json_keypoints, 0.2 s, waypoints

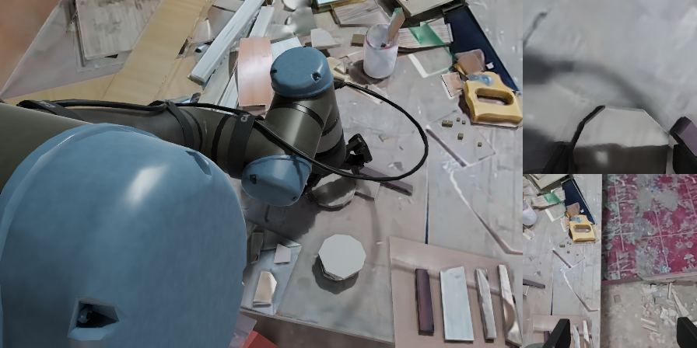R 372 -321 430, 47 2 -88, 1 -100 -2, 88. L 464 68 12, 4 -13 -99, 59 -80 13, 88. Camera 77 -2 767, 44 23 -86, 25 -96 -13
{"right": {"points": [315.2, -323.5, 535.8, 371.0, -267.2, 430.9, 372.4, -374.7, 429.1]}, "left": {"points": [459.4, 83.4, 131.3, 495.4, 24.7, 19.2, 432.4, 110.8, 5.5]}}

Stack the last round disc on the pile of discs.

{"right": {"points": [315.2, -323.5, 535.9, 371.0, -267.2, 431.0, 372.4, -374.8, 429.1]}, "left": {"points": [460.7, 83.7, 130.2, 489.2, 33.0, 16.5, 437.9, 102.8, 6.1]}}
